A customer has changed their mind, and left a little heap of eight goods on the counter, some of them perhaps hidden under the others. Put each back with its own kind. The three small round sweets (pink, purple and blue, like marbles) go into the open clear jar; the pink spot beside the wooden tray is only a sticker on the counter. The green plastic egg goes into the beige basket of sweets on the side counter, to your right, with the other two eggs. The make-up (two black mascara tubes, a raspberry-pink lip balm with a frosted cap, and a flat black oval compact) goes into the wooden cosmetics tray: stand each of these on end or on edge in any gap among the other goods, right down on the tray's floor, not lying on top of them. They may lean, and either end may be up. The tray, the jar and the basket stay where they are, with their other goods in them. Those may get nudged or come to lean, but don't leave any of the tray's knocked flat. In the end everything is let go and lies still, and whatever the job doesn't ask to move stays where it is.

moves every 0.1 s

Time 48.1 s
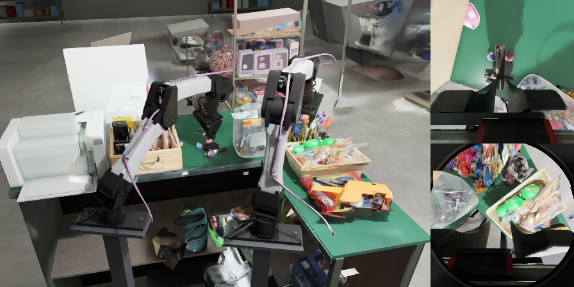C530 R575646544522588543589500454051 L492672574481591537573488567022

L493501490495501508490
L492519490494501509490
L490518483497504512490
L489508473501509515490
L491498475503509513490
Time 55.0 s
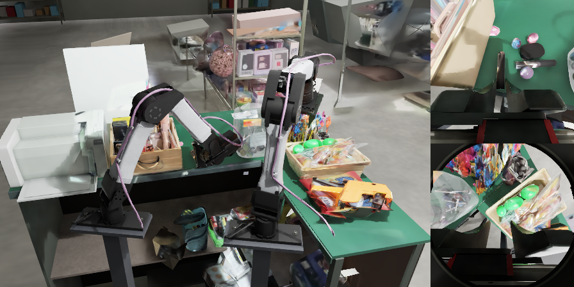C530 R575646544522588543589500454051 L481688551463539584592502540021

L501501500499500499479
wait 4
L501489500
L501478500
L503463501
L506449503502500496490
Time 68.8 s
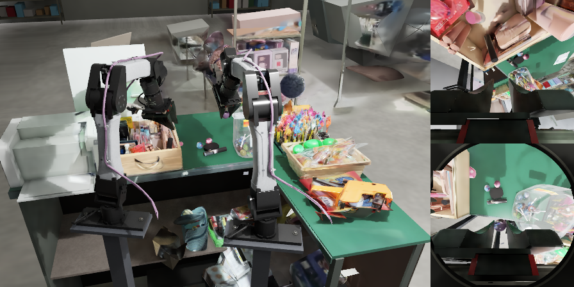C530 R507644562479582553593501536029 L459653553518597518525477594036

R527445510512497504490 L503505494508518505500
R530451513512497504490 L503505493508518506500
R533456513511497503490 L503505494507518506500
R532469516509496502490 L503505494507519506500
R531482521506496502490 L502506495507519506500
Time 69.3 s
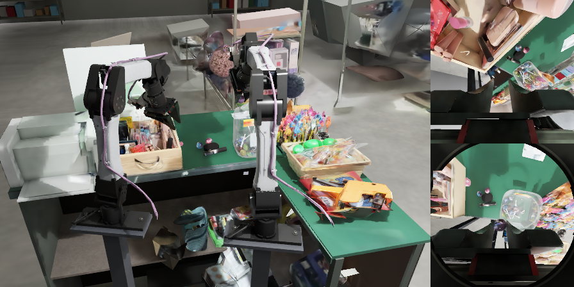C530 R521631567478576561594500535029 L461652553519595526544468584036

R531497523502496501490 L502506495507518507500
R524515525498496500490 L502505495507518507500
R518524526496496499490 L503505496507519507500
R513527525495496499490 L502505496507519507500
R509530523495496498490 L503505497506520506500
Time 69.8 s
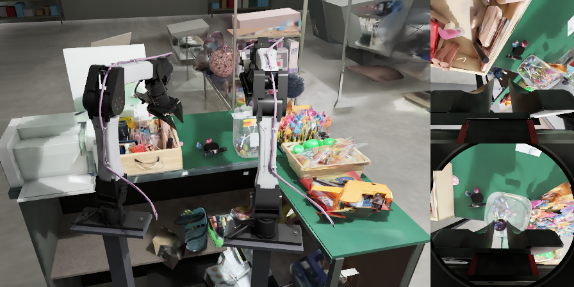C530 R531641576478581554593501536029 L463651553520592532562462569036

R506532520496497498490 L503506497504520506500
R504532518496498498490 L504506499504520506500
R502532515497498498490 L507506501505523506500
R500532514499499497490 L510506504507526505500
R500521509 L511506505508528505500
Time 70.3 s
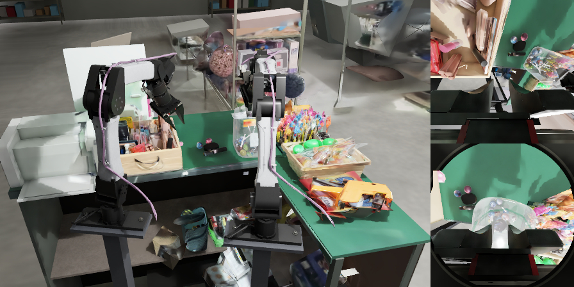C530 R532654581479584549593502537029 L464651553522591535579462549036

R501514502 L512507505509529506500
R500509501 L513509504509529506500
R499507502 L513510503509529506500
R499507502 L512512501508529506500
R499506502 L511513500508529507500
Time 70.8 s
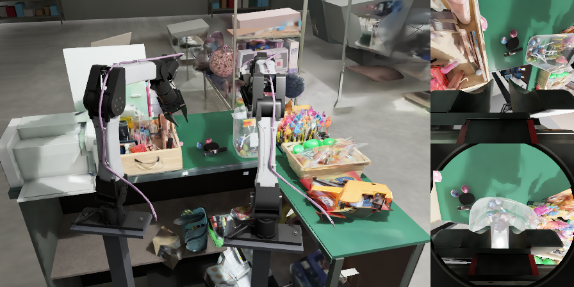C530 R533656581480585549593501537029 L467650556529586542591462515036

R499506501 L512515499508529507500
R498505501 L512516497508529507500
R498503500 L512516496507529507500
R498501500 L512515497507529507500
R498500500 L514515499508530506500
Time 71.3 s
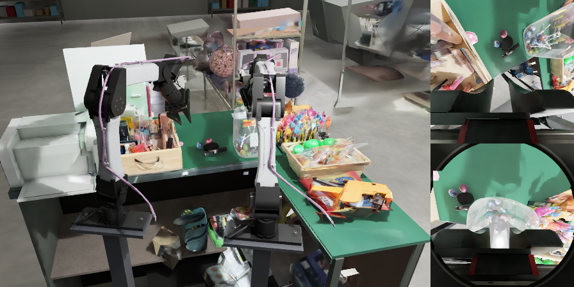C530 R533658581480585548593501537029 L471650558536582545593469481036

R498498500 L516517500507530506500
R499498500 L518523500506530506500
L520527502506530507500
L523529504506531507500
L524531505506531507500
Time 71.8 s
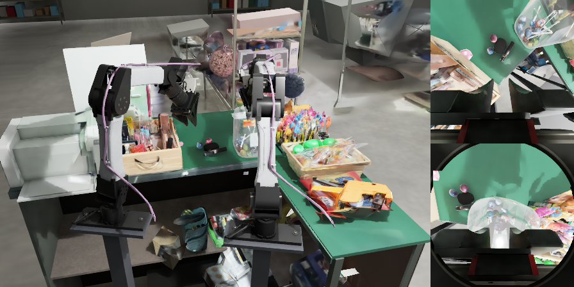C530 R532658581480585548593501538029 L477654560545580541583480448036

L526532508507531506500
L528531510509530505500
L529530510509529504500
L527529508508527503500
L523526507506523503500
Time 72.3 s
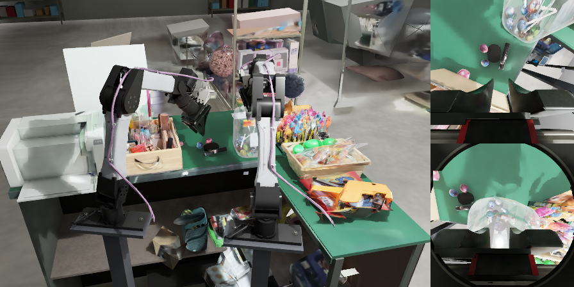C530 R532658581480585548593501538029 L485665563551579534564492424036

L518523506505519502500
L516520505504516501500
L514519504503513500500
L513518502502511500500
L512518500501510500500
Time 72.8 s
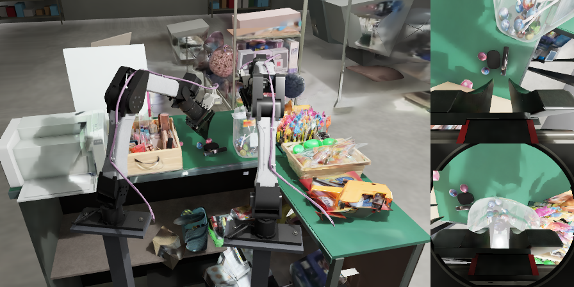C530 R532658581480585548593501538029 L488669566554578533553499416036

L511520499500509500500
L510522498499509500500
L509523497498508501500
L508522495498507501500
L507519495497506501500
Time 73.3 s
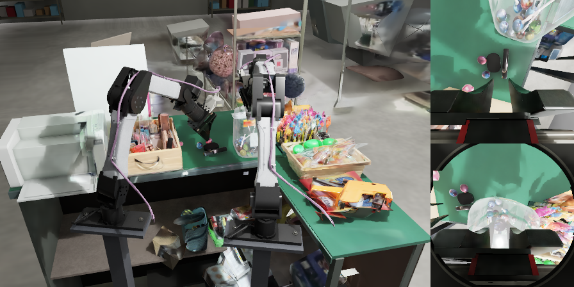C530 R532658581480585548593501538029 L490671567555577532549501413036

L507517495497506500500
L506517494497505500500
L505516494497505500500
L505516494496504500500
L505516494496504500500
